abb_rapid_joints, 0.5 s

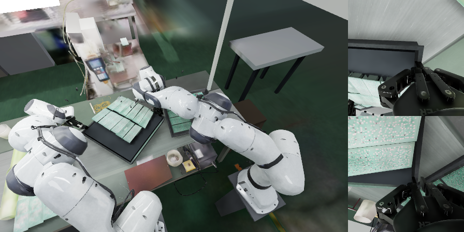R joints 52 67 -46 -60 42 92 149, 607 9 59, -30 -11 -95, 61 -78 -11, 17. L joints 35 50 -17 -81 -11 125 79, 689 503 59, 9 -36 -93, 78 60 -16, 3. Camera -52 179 956, 55 -22 -81, -38 -93 0
T_ROB_R: MoveAbsJ [51.7,66.5,-46.3,-60.3,42.1,92.0,149.1], vmax, fine, tool0;
T_ROB_R: g_MoveTo 17.1;
T_ROB_L: MoveAbsJ [35.1,50.2,-16.9,-80.6,-11.0,124.7,79.0], vmax, fine, tool0;
T_ROB_L: g_MoveTo 3.3;

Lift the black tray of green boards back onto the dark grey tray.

T_ROB_R: MoveAbsJ [51.8,66.4,-46.0,-60.0,42.1,91.4,149.3], vmax, fine, tool0;
T_ROB_R: g_MoveTo 3.2;
T_ROB_L: MoveAbsJ [35.0,50.2,-16.8,-80.5,-11.0,124.7,79.0], vmax, fine, tool0;
T_ROB_L: g_MoveTo 0.0;
